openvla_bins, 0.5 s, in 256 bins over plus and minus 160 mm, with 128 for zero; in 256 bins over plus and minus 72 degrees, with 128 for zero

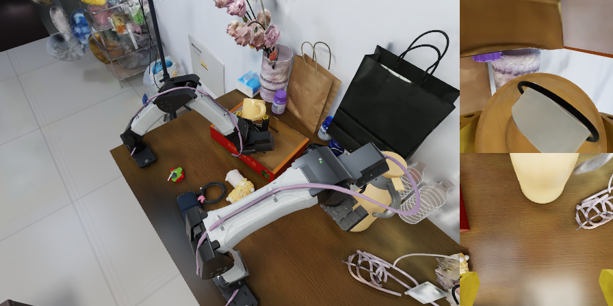R 246 112 660, 36 30 88, 57 68 -46, 94. L 89 -149 1095, 20 -74 65, -98 -15 13, 82. Camera 909, 0 -59 -81

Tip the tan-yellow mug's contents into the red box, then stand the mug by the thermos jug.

128 128 128 128 128 128 255 128 128 128 128 128 129 183
